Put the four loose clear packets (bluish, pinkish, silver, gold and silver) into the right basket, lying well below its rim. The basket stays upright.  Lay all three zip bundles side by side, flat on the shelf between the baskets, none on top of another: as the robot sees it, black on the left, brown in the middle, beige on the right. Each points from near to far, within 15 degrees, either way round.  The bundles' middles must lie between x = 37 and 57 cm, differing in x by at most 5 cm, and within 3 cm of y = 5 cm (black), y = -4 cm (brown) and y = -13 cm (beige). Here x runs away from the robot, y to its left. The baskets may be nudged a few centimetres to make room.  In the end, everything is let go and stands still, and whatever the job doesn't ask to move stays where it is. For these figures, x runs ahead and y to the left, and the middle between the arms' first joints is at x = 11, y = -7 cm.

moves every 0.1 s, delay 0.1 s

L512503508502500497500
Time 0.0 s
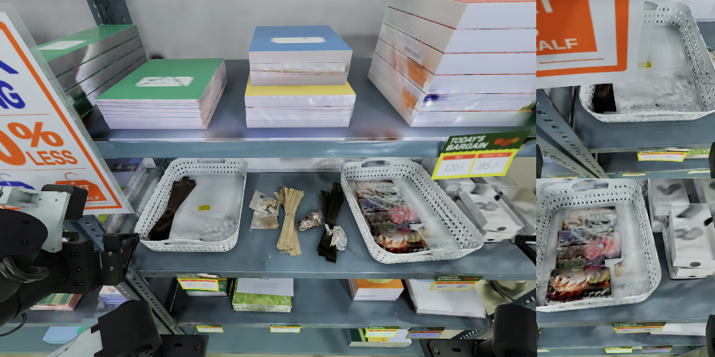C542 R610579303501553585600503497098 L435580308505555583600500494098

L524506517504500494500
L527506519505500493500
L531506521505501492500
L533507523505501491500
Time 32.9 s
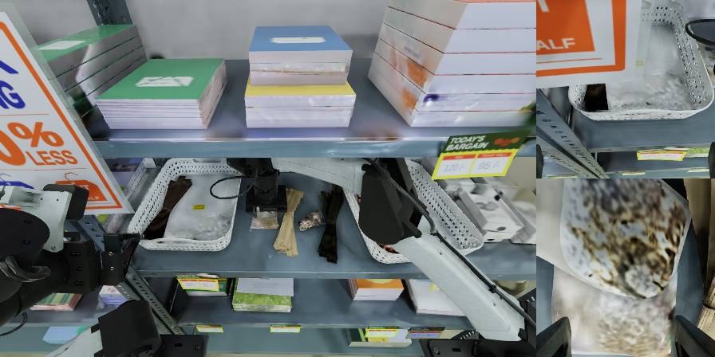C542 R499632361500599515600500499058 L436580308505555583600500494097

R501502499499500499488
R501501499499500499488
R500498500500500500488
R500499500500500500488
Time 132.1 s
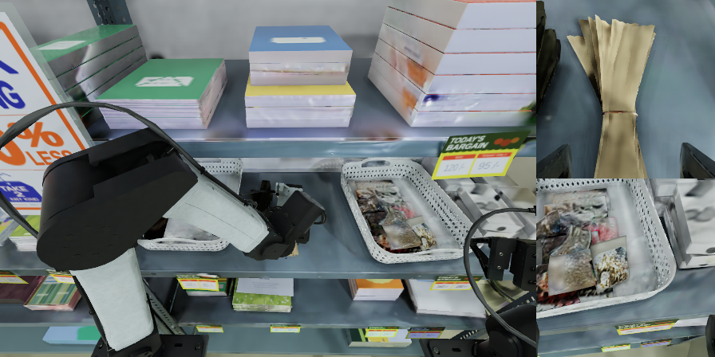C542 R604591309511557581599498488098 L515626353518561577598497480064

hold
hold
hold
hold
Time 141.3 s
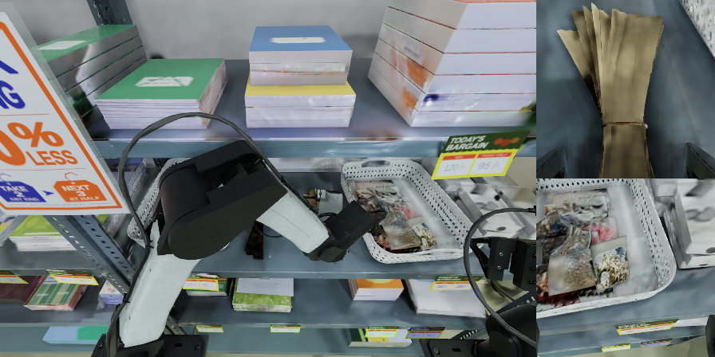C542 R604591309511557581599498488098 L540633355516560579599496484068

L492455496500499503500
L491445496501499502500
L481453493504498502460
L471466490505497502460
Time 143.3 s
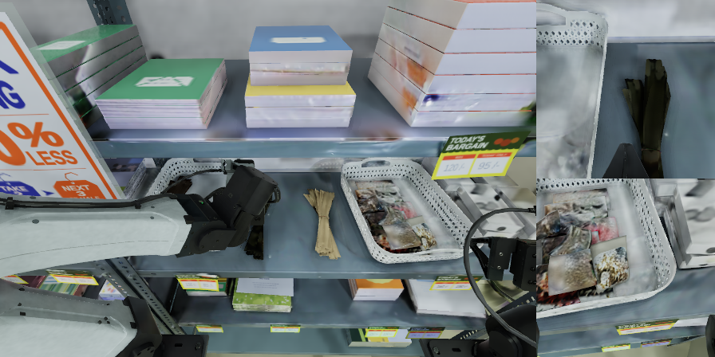C542 R604591309511557581599498488098 L484603351500553585600502499000

L461517495488502506500
L463523495484504504500
L469524495483504503500
L480531491478507502500
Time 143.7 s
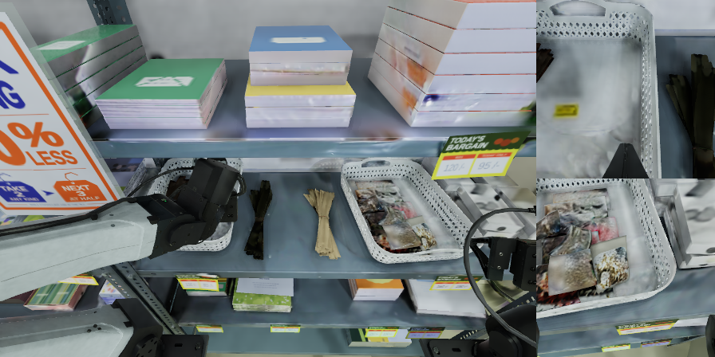C542 R604591309511557581599498488098 L469604352495558581600504503000

L489536489473510500500
L496537487471510498500
L501532488471509496500
L513529487474509494500
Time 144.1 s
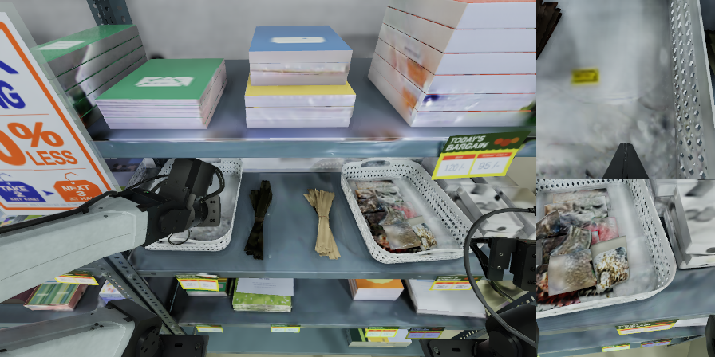C542 R604591309511557581599498488098 L461613349497574567600504500000

L516527487477507494500
L515524487481506495500
L514520492483504496500
L514515498486502497500
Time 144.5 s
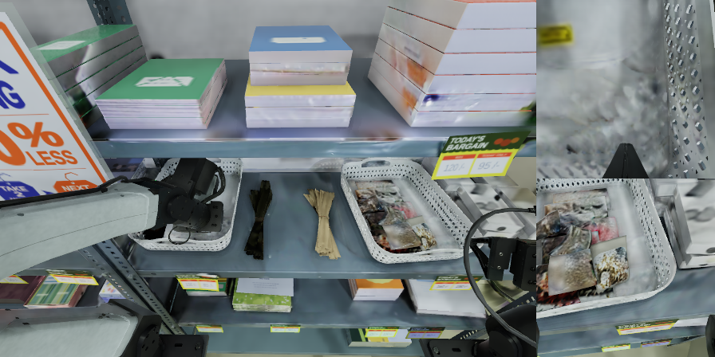C542 R604591309511557581599498488098 L464620345504586551600500493000

L513512502487502498500
L509512501490501499500
L505512499492500499500
L502513498493499500500
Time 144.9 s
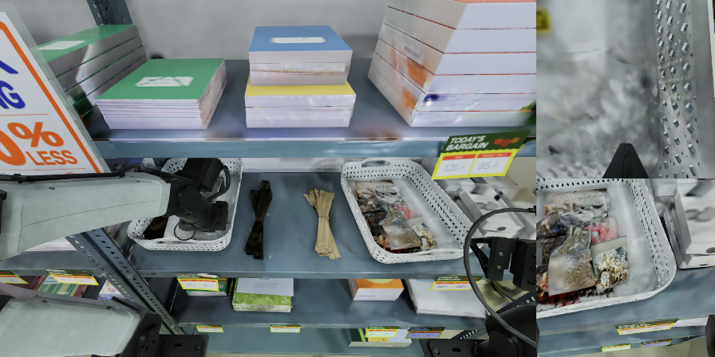C542 R604591309511557581599498488098 L466623346506590543600498491000

L501514498494499500500
L501514499494499501500
L501512499495499500500
L502510500495499500500
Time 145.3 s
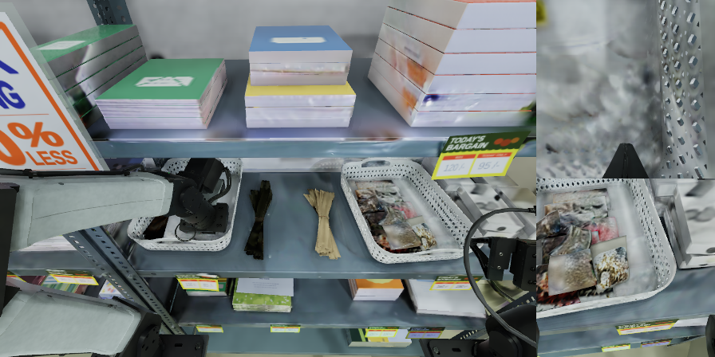C542 R604591309511557581599498488098 L466625345505591541600498491000

L502508500496499500500
L502508500496499500500
L502507500497499500500
L502507500497499500500
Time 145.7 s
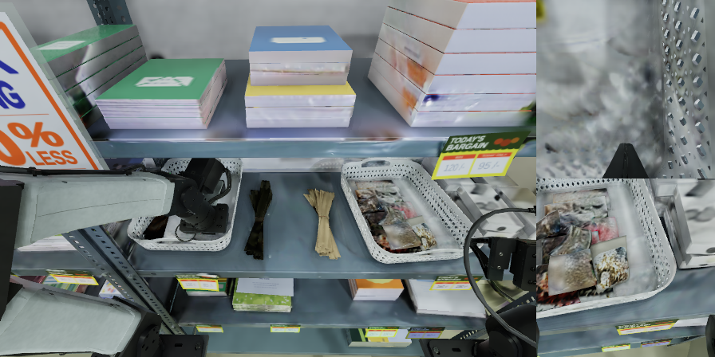C542 R604591309511557581599498488098 L466626345505591540600499491000

L502505501
L503502502
L503499503
L503497503
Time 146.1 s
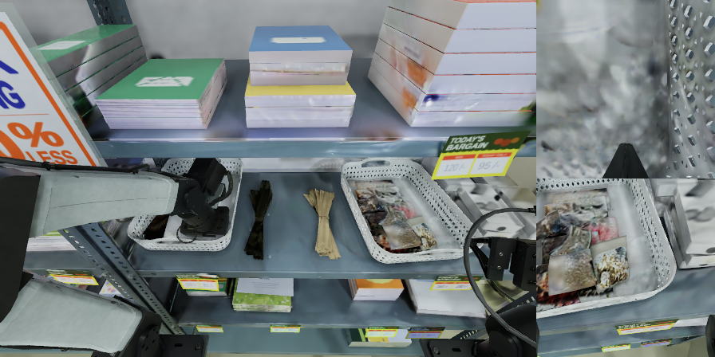C542 R604591309511557581599498488098 L466628344503593537600500492000

L502497503
L502498502
hold
L502499491500500500500
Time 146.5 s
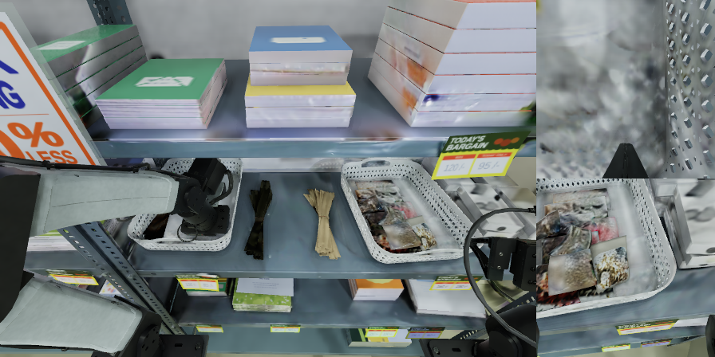C542 R604591309511557581599498488098 L466627345504593538600499493000

L502499483499499500500
L502499482
L501501477
L498505472497499502500
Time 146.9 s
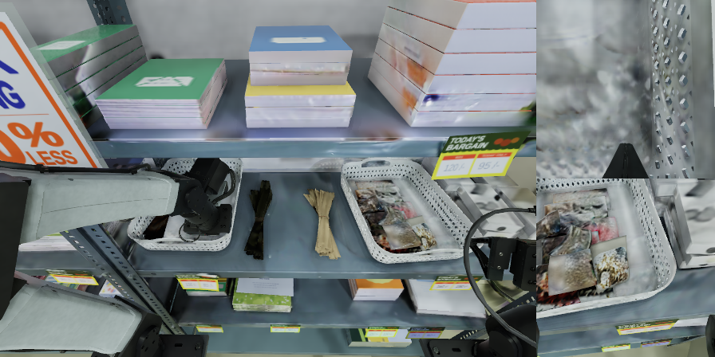C542 R604591309511557581599498488098 L469626345506592540600496493000

L496509471495499503500
L496509474496500503500
L496508477497500503500
L497509477497501504500
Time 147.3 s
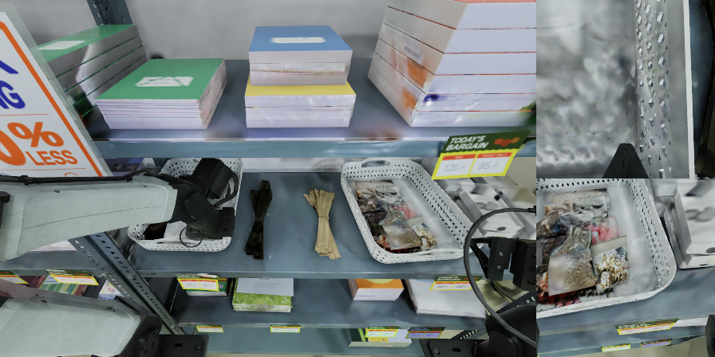C542 R604591309511557581599498488098 L471625341509591540600494493000

L496510479496501504500
L493511481496500504500
L490511482496500505500
L490511483496500505500
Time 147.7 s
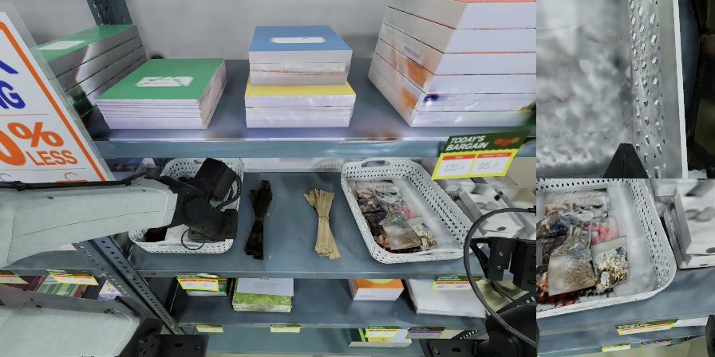C542 R604591309511557581599498488098 L473624340510591541599493492000

L490511483496500505500
L489511486496500505500
L489510490496500504500
L491506498497500503500
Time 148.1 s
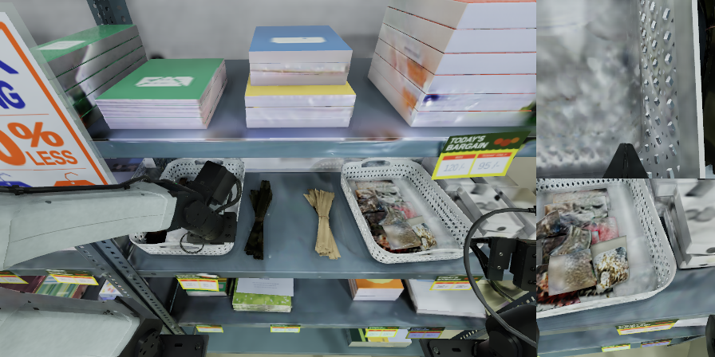C542 R604591309511557581599498488098 L472626339508591540600494492000

L492505499497500503500
L493505498497501503500
L494505498497501503500
L495505498497501503500
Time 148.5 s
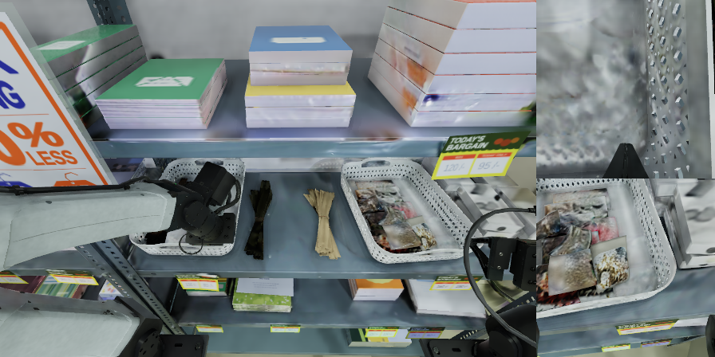C542 R604591309511557581599498488098 L471626338508591540600495493000

L495505498497501502500
L495504498497501502500
L496504498498501502500
L499502498
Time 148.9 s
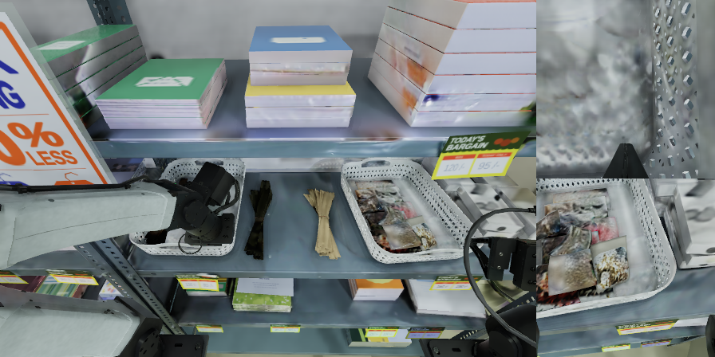C542 R604591309511557581599498488098 L470627338507592539600496493000

hold
hold
hold
hold
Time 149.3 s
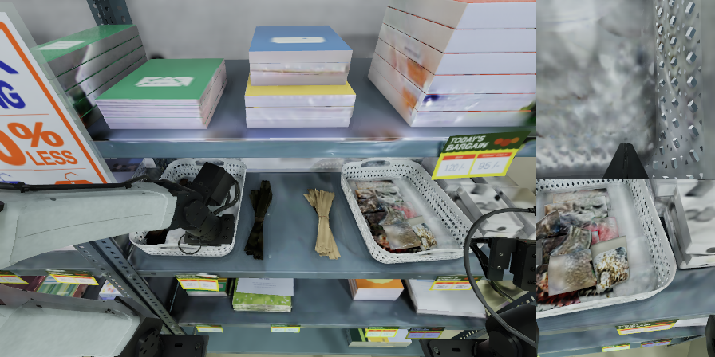C542 R604591309511557581599498488098 L470627338506592538600497492000

hold
L496495514508499500500
L491489528516498499500
L491490527516498499500
L485485534521496499500
L482478539525495500500
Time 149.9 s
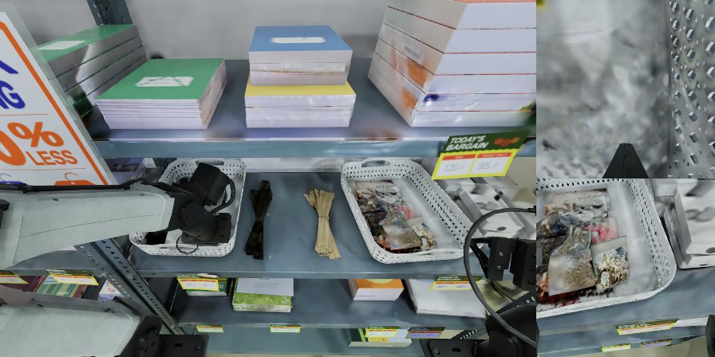C542 R604591309511557581599498488098 L468628340505591541600497493000

L474471543529493501540
L471464545531493502540
L475464541529494502540
L475467541530494504540
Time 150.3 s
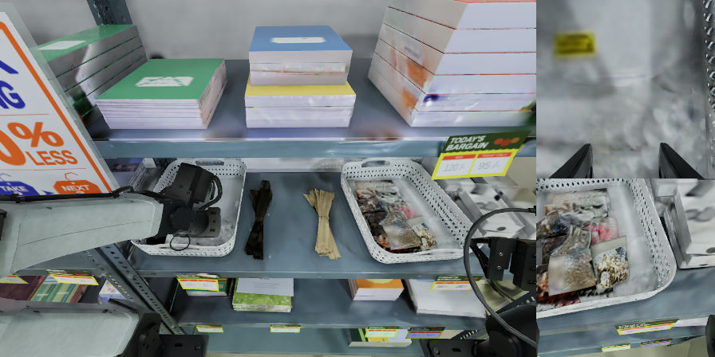C542 R604591309511557581599498488098 L460625349501583556600500499043

L474470540532494505540
L472479534529494506530
L471486530526495505513
L469490525520496504505
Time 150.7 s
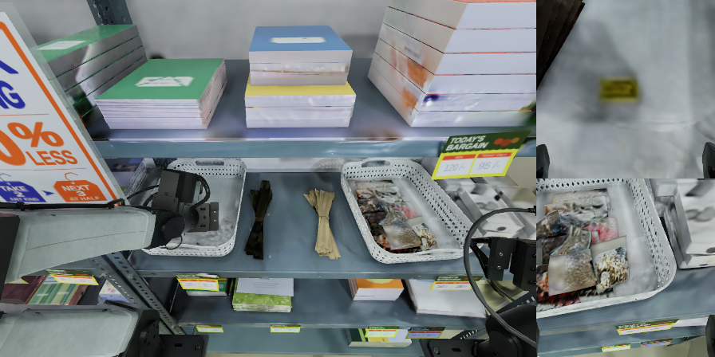C542 R604591309511557581599498488098 L451624355494571570600505504093

L468490520515496503500
L473486518513498501500
L482485516512500500500
L487488511510501500500
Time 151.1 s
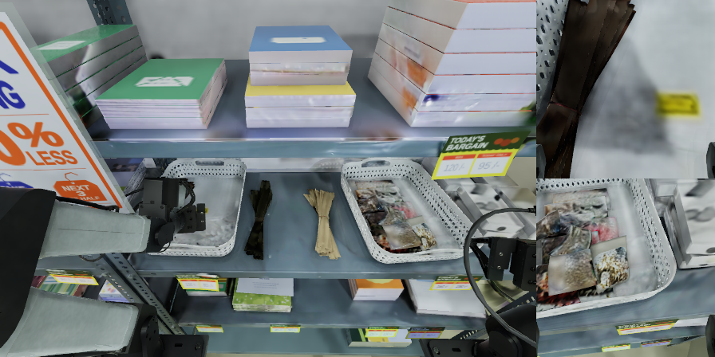C542 R603591309511557581599498488098 L440626358486567573599509511095

L489489509508501500500
L490488509508500500500
L491487509508500499500
L493487509508499499500
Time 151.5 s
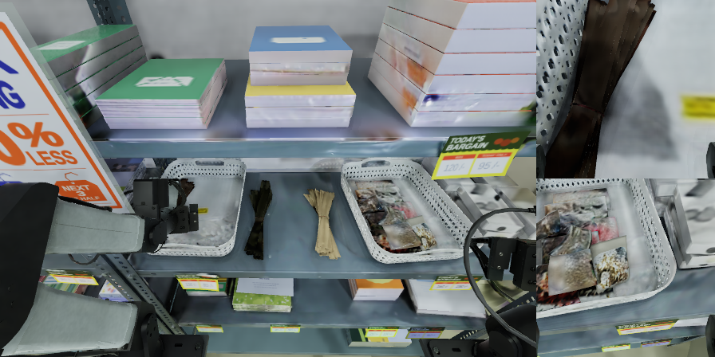C542 R603591309511557581599498488098 L435627358484567573599510512095

L493487509508499499500
L493487509507499500500
L492487509507499500500
L495487509507500500500
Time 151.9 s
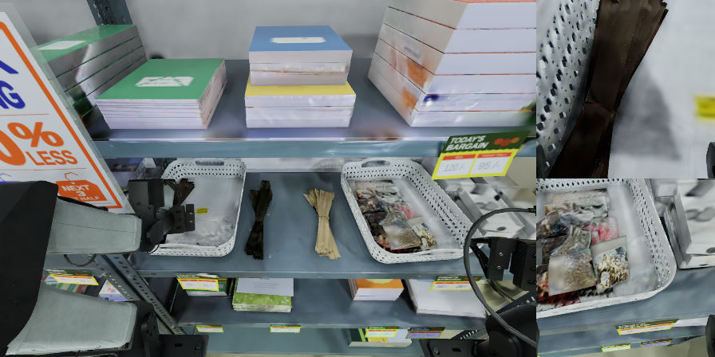C542 R603591309511557581599498488098 L433627358483567572599510514095

L497487509507500499500
L500487510507501499500
L500487510507501499500
L500487510508501500500
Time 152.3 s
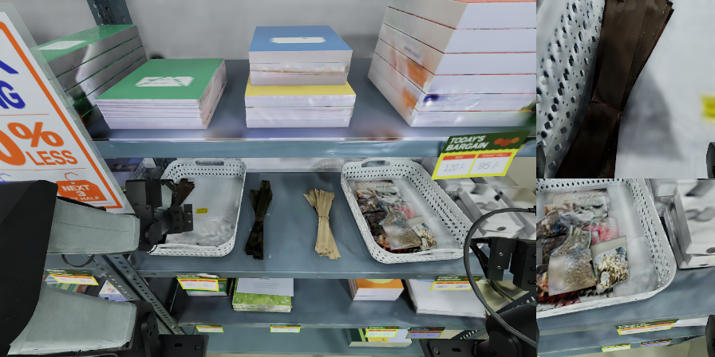C542 R603591309511557581599498488098 L432627358483567572598510514095

L499487510507500500500
L499487509507500500500
L499489508506500500500
L499490507505500500500
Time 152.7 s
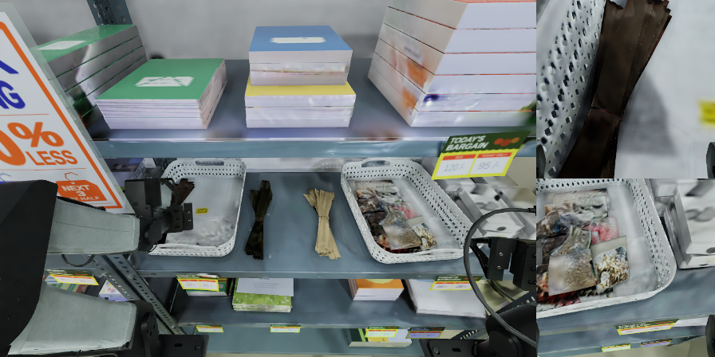C542 R603591309511557581599498488098 L432626359483565574599509514095

L500493505504500500500
L500495503
L500497501
hold
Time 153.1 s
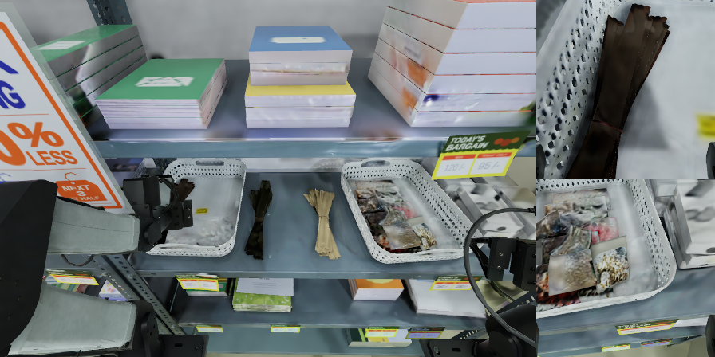C542 R603591309511557581599498488098 L432624360484562576599508514095

hold
hold
L499504506
L497509512501501499500
L498513510
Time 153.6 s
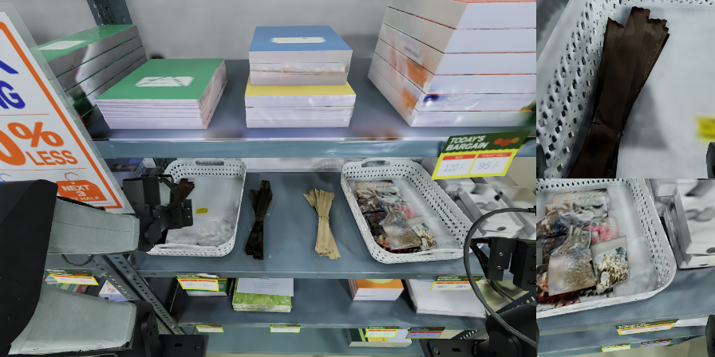C542 R603591309511557581599498488098 L432624361484562577599508514095

L499513506499501499500
L500506506
L500507504
L500512503500502500500
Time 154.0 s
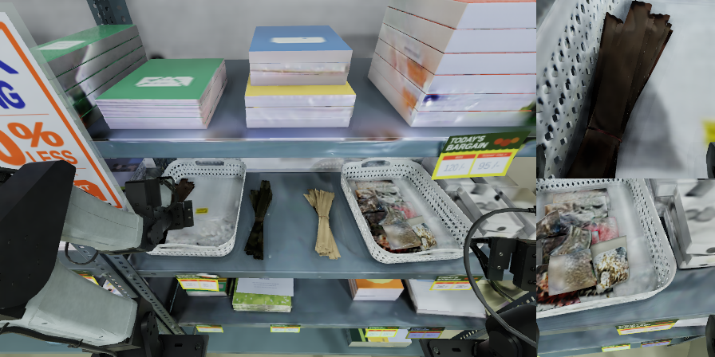C542 R603591309511557581599498488098 L431627362485562577599507514095

L500515502
L499518500498502500500
L499521497497502500500
L499520494496501500500
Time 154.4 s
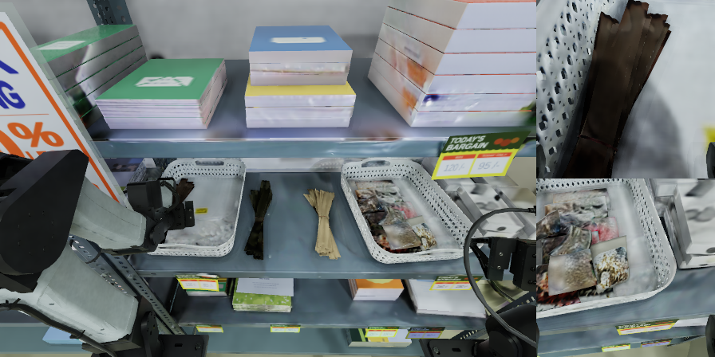C542 R603591309511557581599498488098 L431630364486561578599506513095

L499518493495501500500
L499514493495500500500
L499512493496500500500
L500512493496501500461
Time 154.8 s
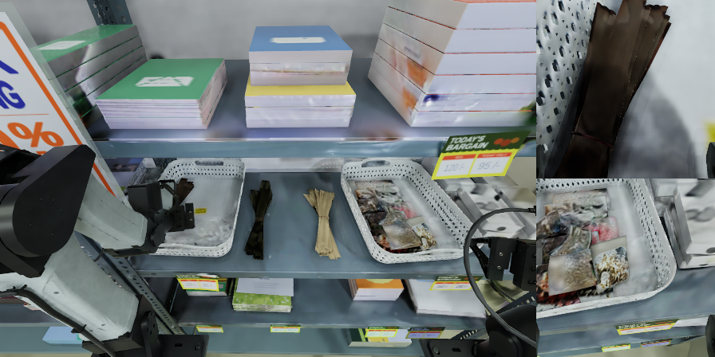C542 R603591309511557581599498488098 L431632364487562578599506512095

L501512493495501501461
L503512493495504502479
L505511494495506502500
L508510495496509503500
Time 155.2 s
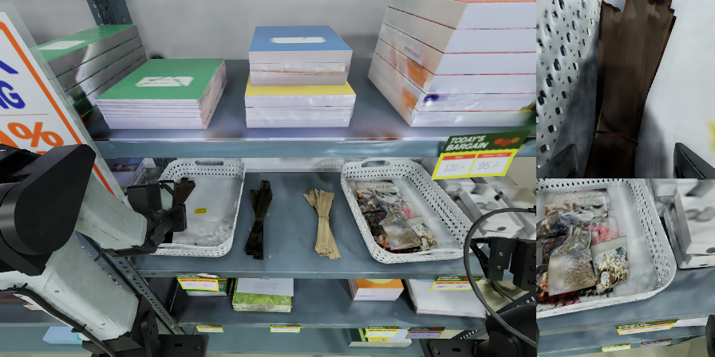C542 R603591309511557581599498488098 L431632364487562578599507511057

L509509495496511504500
L509508495496511504500
L509507495496511504500
L507508495497508502500
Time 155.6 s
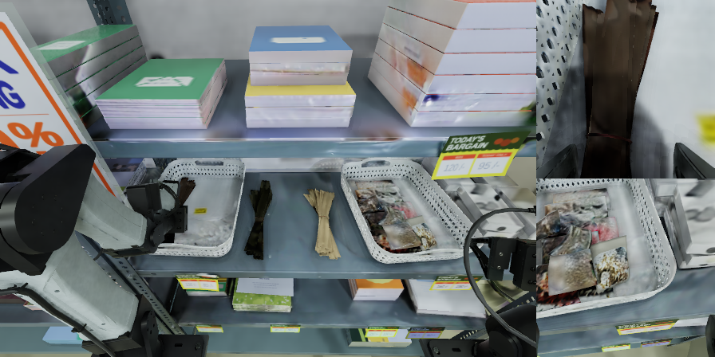C542 R603591309511557581599498488098 L433632364492562578599511502057

L505508494497505501500
L501509494497502500500
L499509494497501500500
L497510494497500500500
